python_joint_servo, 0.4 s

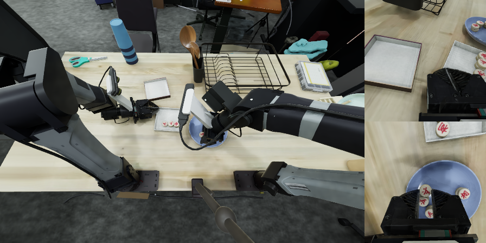R joints 44 81 48 -43 -10 -34, 176 -26 46, 4 30 -95, 99 -17 -1, 24. L joints 22 114 47 -33 72 93, 308 178 31, 31 -90 -30, -92 -36 12, 0. Camera 21 65 525, 40 -1 -92, 0 -100 2
right.servo_j([0.776, 1.420, 0.837, -0.745, -0.183, -0.597])
right.gripper.move(0.024)
left.servo_j([0.385, 1.992, 0.829, -0.573, 1.259, 1.617])
left.gripper.move(0.000)

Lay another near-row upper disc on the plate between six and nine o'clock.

right.servo_j([0.773, 1.448, 0.814, -0.690, -0.182, -0.597])
right.gripper.move(0.017)
left.servo_j([0.389, 1.992, 0.821, -0.580, 1.233, 1.614])
